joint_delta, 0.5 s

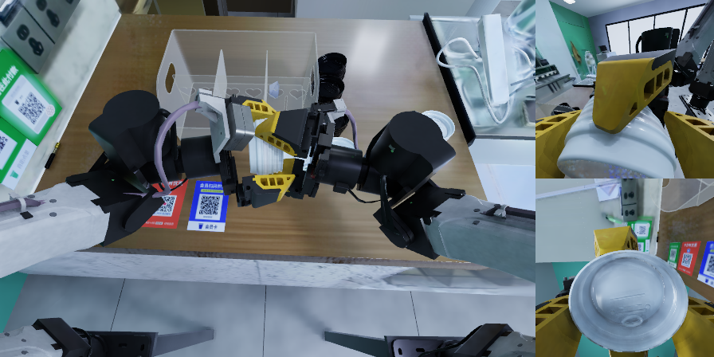R joints 33 89 38 52 -43 92, 277 13 230, 22 98 2, -3 3 -100, 81. L joints -32 86 42 40 46 9, 281 -8 234, 20 -98 -6, -98 -20 -10, 94. Camera 59 4 557, 47 1 -88, 1 -100 0

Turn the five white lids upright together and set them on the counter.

R500500500500500500494 L503557546527547450500
